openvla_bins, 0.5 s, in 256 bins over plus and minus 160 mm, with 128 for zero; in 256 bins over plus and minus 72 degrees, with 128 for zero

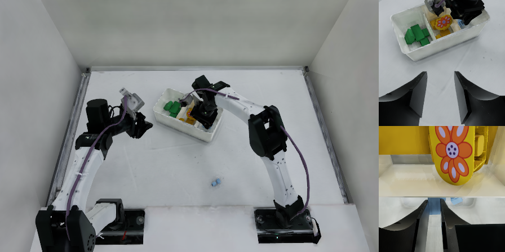R 75 -6 1087, -24 41 88, 41 -78 48, 15. L -156 -20 889, 70 -35 63, 67 63 -40, 41. Camera 969, 0 -52 -86

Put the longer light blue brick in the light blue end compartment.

128 129 128 128 128 128 118 128 128 128 128 128 128 108
